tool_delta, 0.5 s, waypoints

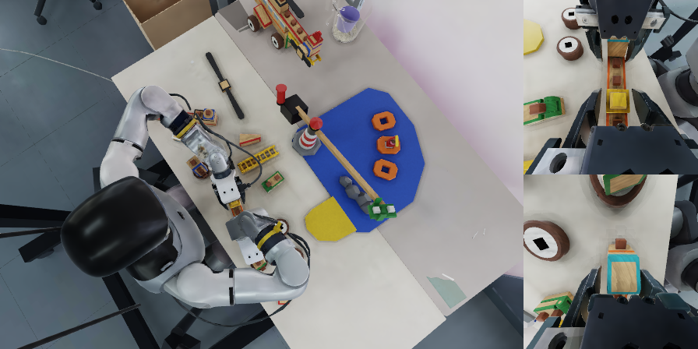R -50 871 9, 0 100 1, -94 0 -35, 43. L -79 851 73, 25 69 -68, -93 -1 -36, 43. Camera 900, 0 98 19, 100 0 0

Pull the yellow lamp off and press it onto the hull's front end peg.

R499502515498500500501 L498500501500499500501
